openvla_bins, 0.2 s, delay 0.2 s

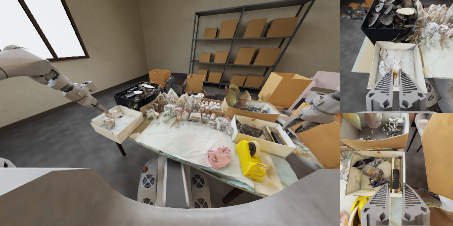R 711 96 557, 11 65 75, 91 23 -33, 48. L -459 -11 679, 18 47 86, 93 21 -31, 20. Base. Camera 587, -1 -81 -58

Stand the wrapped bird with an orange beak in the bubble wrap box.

128 128 128 128 128 128 106 129 171 154 127 126 129 16 128 128 128
